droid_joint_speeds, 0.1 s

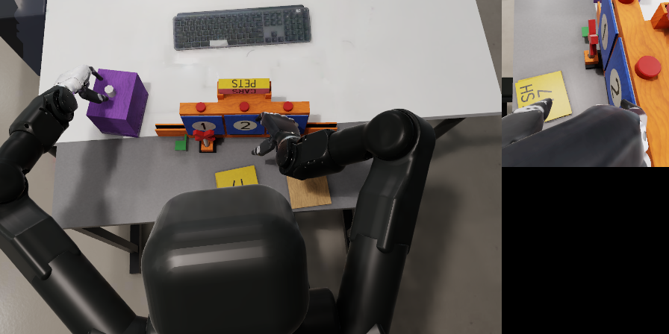R joints -102 -37 122 -20 101 18 -55, 454 -38 153, 7 62 -78, 99 -11 -1, 77, tips -22 72 170, -24 160 175, -27 102 120, -46 104 116, -64 103 111. L joints -91 54 -112 28 -52 18 -1, 588 350 166, 14 -38 -92, 94 33 0, 51, tips -6 82 167, -6 149 177, 7 100 122, 26 105 118, 44 108 116. Camera 55 -34 1146, 31 1 -95, -2 -100 -2

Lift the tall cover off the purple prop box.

[0.01, 0.00, 0.01, -0.01, 0.00, -0.01, -0.01, 0.22, 0.000, 0.000, 0.000, 0.000, 0.000, 0.000, 0.000, 0.000, 0.000, 0.000, 0.000, 0.000, 0.000, 0.000, 0.000, -0.01, -0.01, -0.10, 0.04, -0.07, -0.08, 0.02, 0.48, 0.000, 0.000, 0.000, 0.000, 0.000, 0.000, 0.000, 0.000, 0.000, 0.000, 0.000, 0.000, 0.000, 0.000, 0.000]
